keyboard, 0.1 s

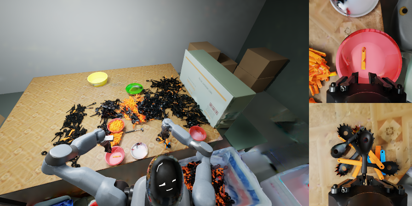R 133 1219 666, -4 100 3, 78 5 -63, 8. L -363 1183 517, 10 99 1, 11 0 -99, 23. Camera 1310, 2 71 70, 100 -3 0

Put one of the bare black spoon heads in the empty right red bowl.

R> d2 w1 x8
